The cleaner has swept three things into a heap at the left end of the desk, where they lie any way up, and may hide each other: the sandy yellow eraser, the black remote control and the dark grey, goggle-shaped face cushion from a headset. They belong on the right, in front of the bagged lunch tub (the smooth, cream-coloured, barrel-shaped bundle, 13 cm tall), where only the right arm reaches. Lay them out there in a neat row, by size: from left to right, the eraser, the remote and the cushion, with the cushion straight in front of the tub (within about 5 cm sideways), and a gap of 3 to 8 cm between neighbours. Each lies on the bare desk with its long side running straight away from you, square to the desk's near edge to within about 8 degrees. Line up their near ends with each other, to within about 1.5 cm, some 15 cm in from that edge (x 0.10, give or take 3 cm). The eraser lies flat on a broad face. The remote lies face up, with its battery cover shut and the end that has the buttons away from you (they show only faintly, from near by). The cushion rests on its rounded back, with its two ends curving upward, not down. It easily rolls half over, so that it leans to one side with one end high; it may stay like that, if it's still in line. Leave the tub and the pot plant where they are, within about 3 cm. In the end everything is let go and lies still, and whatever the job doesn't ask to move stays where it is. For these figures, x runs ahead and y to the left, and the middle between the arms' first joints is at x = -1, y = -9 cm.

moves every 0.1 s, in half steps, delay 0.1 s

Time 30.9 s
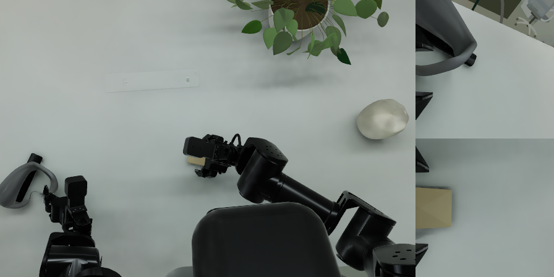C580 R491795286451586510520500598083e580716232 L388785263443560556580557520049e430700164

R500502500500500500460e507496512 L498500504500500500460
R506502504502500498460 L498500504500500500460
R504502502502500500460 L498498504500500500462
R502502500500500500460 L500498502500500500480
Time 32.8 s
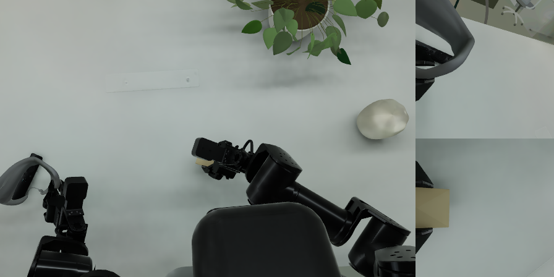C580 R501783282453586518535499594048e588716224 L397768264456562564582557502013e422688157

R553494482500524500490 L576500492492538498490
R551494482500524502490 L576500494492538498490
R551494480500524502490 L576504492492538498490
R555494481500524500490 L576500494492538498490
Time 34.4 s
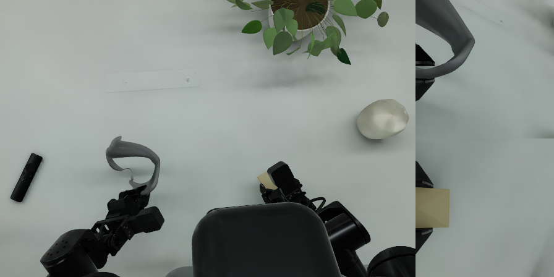C580 R545782265475586544587500549048e593702174 L458768260533577554535543417013e394675178

R555494485500526500490 L576496500494536496490
R555494485502526500490e502470464 L576496502494538496490
R557494485502524500490e508468468 L574496502496538498490
R559496483502524498490 L574496502496536498490
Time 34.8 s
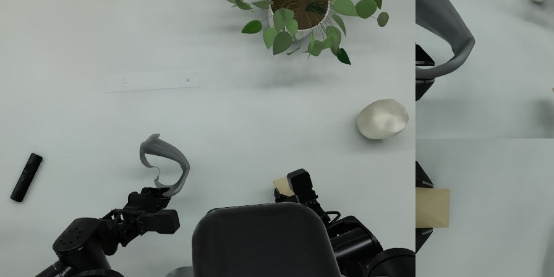C580 R556782260483587547594500533048e591696165 L473768259547579539511538408013e394681186

R557496485502526500490 L576496502494536496490
R555500483500524500490e501474476 L574498504496536496490
R559502487502524498490e511476482 L574500504496536498490
R555514487502522498490 L574506502494536498490
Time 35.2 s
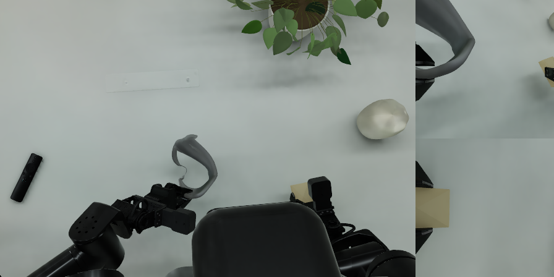C580 R567782256492586550599500516048e590691160 L488769257556580520486533407013e399690192

R547522486500520500490 L568510505496532496490
R528516493500512500490e518494501 L542508506498518498490
R512520503e533500514 L522520505500510500490
R502526506 L516532501500508500490
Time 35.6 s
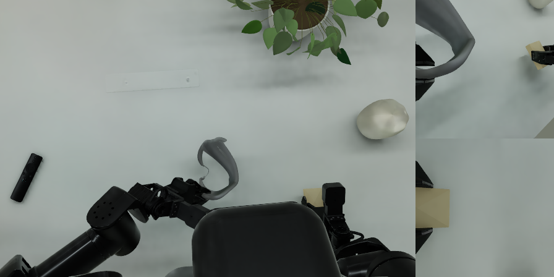C580 R574787253497587549600499506048e591690159 L497771258559580509472531409013e404697198

R496526508 L514534501
R497518512 L512524501500504498490
R497512512e525506517 L508520500
R497508512e531504518 L504518502
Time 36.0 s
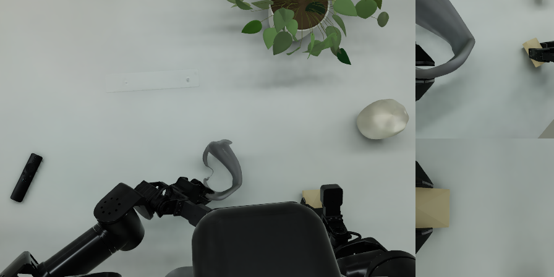C580 R574792253497587549600499506048e593691161 L499777258560580507469531410013e407700200

R497506512 L504514500
R495506512 L504510500
R497504512 L504510500
R497504512e515504513 L506510502
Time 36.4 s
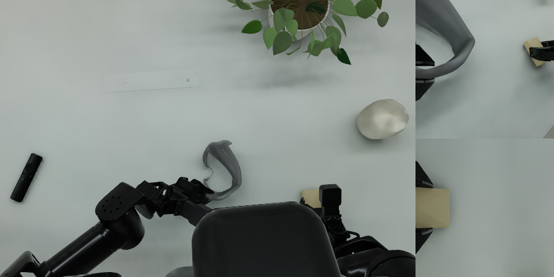C580 R574794253497587549600499507048e597691163 L499780258560580507469531410013e408701200

R497504512e519504513 L504510502
R497500512 L504506500
R495496512 L504502500
R495496512 L506498500
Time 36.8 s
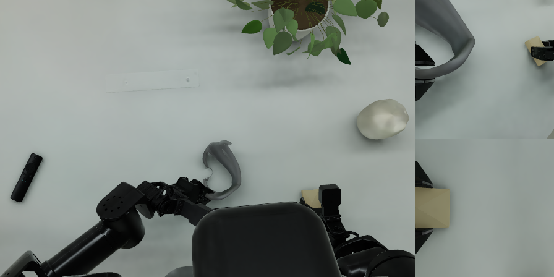C580 R574795253497587549600499507048e599692164 L499782258560580507469531410013e408701200

R495496512 L504498500
R495496512 L504498500
R496496510 L504498500
R496496510
R496496510
R496496510
R496496510
R496496510504502502526 L500500500500500500526
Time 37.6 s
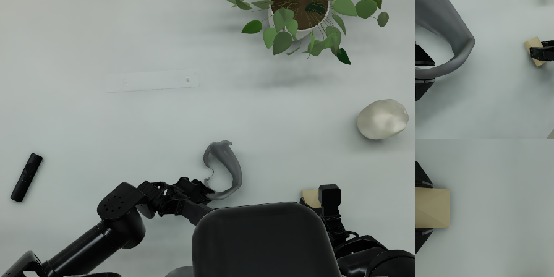C580 R574795253497587549600499507048e599692164 L499781258560580507469531410013e409702200

R496496510504502502526 L500500500500500500526
R498498508502500500522 L500500500500500500520
R498498506500500500507 L500500500500500500506
R500498504
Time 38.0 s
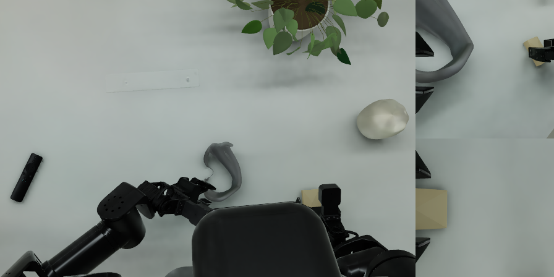C580 R574795254497587550600500506072e599692164 L499781258560580507469531410037e408701200

R500498504
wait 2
R500466494500498500500 L474466499
R499434486 L446430495
R495440488502486496473 L430440499502504504531
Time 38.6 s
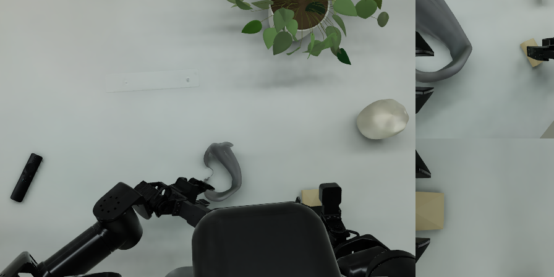C580 R573790254497586551600500507072e600690163 L497776257561579507469532410037e405699200

R486460495502476494474 L434462499504510506531
R480476503500470494482 L430484501506516508521
R476484507500470494495 L426498504510520510506
R477490515502470494500 L421506510509520512500
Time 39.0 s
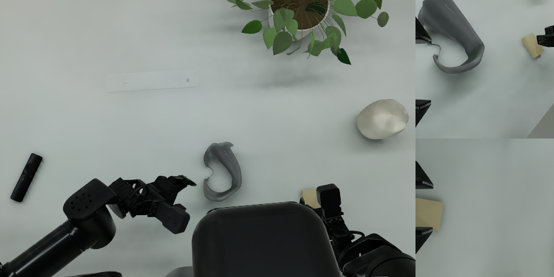C580 R570782254491586551597495525047e608686165 L482769257558581504458534416068e395686201

R475492517504468494500 L419506512509520512500
R477492517504468492500 L419506512509520512500
R477492515502470494500 L419508512509520512500
R475492517502470494500 L421506512511520513500
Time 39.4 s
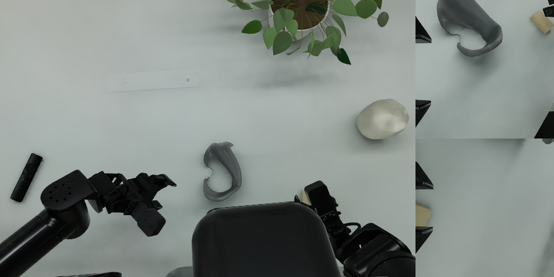C580 R566780258483585550588491546046e616686173 L467770258552585501443536426068e390678204

R477492519502470494500 L421506514511520513500
R475492519502470494500 L421506512510520510500
R479492519504470492500 L419506512510520510500
R477492517504468494500 L419504512509520512500
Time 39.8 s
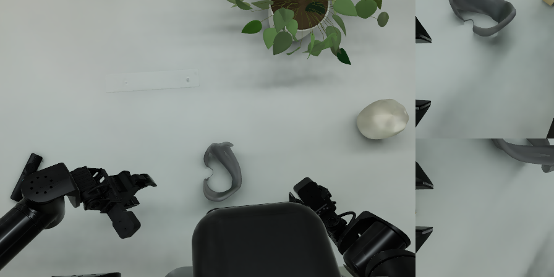C580 R561779261477585547576485563046e622688182 L452772259546589500429536439068e387673206

R477494515502468494500 L421504514509520512500
R477492517502470492500 L421504514509520512500
R475490517504470494500 L419504514509518512500
R475490515504470494500 L421502514510518510500
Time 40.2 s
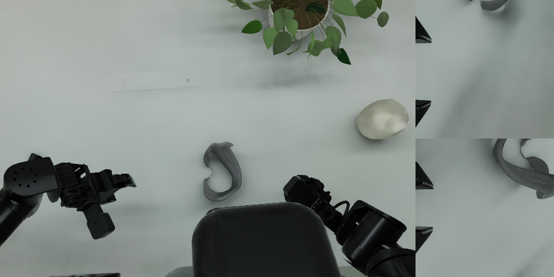C580 R557778264471585543562482576046e626688191 L439772260540592499419534452068e386670208

R477492513502470492500 L421502512510520510500
R475492513502470494500 L421502512512520511500
R475490515504470494500 L421500512512520511500
R475492511504470492500 L421500512509520512500
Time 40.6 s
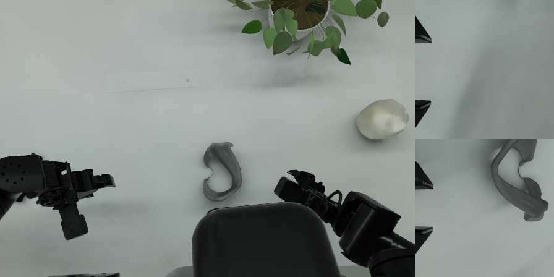C580 R551776267466586538541477589046e629689203 L422774262533595500410531471068e385666210

R476492509504470492500 L423500512509518512500
R474490509502470494500 L425500512510518510500
R474490507502470494500 L423502510510520510500
R472488507504470494500 L423500512510520510500
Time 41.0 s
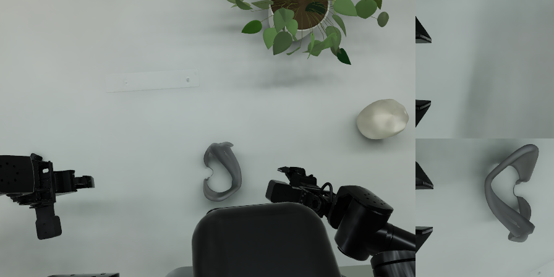C580 R546774268462587531519474595046e630689211 L408775264526597502404526487068e384664210

R470488503504470494500 L423500510510520510500
R468488500504470494500 L425500510510520510500
R466488496504470494500 L425500510510518510500
R462486492504470494500 L426500508510518510500
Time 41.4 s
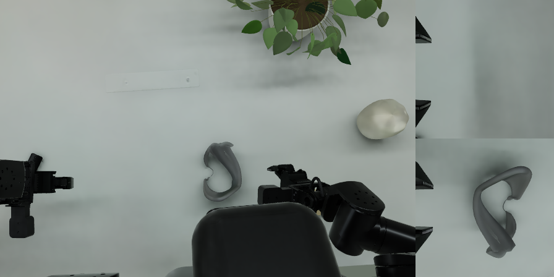C580 R540772268460588525497472596046e629690219 L393775265520598506402519504068e384661210

R460486490502470494500 L424502506509520512500
R457484484502470494500 L426504504509520512500
R455482480504472494500 L426504502508520510500
R471490485502484498500 L454502498504510506500
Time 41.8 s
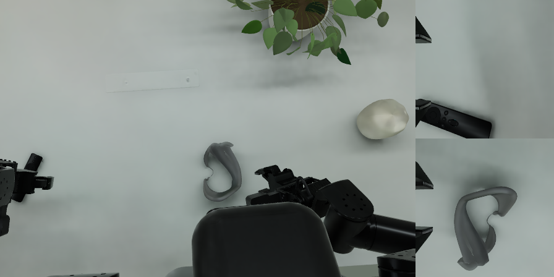C580 R531769265460590518475470592046e627692225 L378776268513599510403511521068e383660210

R475492487502486498500 L460502498504508506500
R475492485502482496500 L452502502506512506500
R471490485500482496500 L450500500506512506500
R484494493500490498500 L470500499502506504500
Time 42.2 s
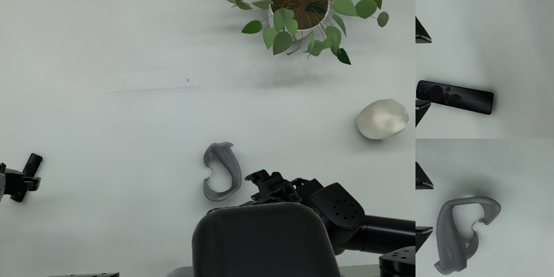C580 R527767262459590515466470589046e624694228 L371776268511599513404507528068e383659210

R486494495502492498500 L474500497502504504500
R486496493502490498500 L474500501504506504500
R484496491500490498500 L474502499502506504500
R490498494500492498500 L476500499502504504500
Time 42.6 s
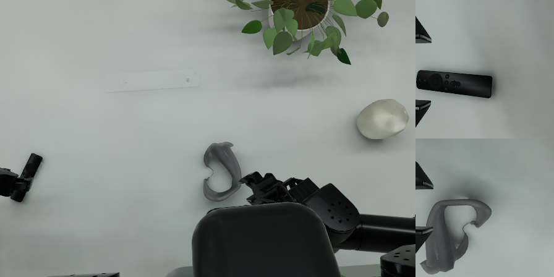C580 R524766261460591512459470586046e623696230 L366776268509599514406504533068e383659209

R492498496 L484500501502504502500
R494498496502496498500 L486502499
R494498496502494498500 L484502499502502502500
R492498496500494498500 L486500503502504502500
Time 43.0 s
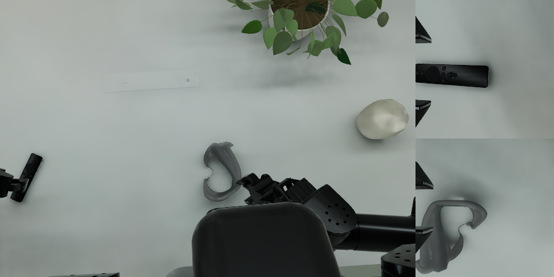C580 R522765260460591511455470584046e621697231 L363777269508598516407502536068e383660209

R492498498 L484500499
R496500498 L492500502
L496498502
hold
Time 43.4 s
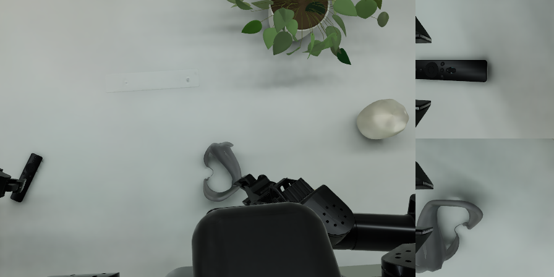C580 R520765259460591510453470583046e620697232 L361777268507599515407501537068e383660209

hold
hold
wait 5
R490528498500504500500 L504526504502502500500
R480554495502508498500 L508550506
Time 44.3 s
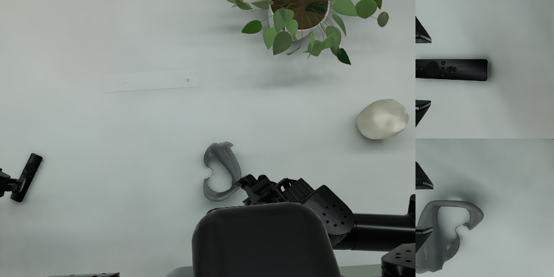C580 R520766260460591511454470583046e620698232 L361777268507599515407501537068e384661210

R477560487500510498500 L516558507
R485532487 L508530508
R488526493 L504524508
R486530501 L502528508
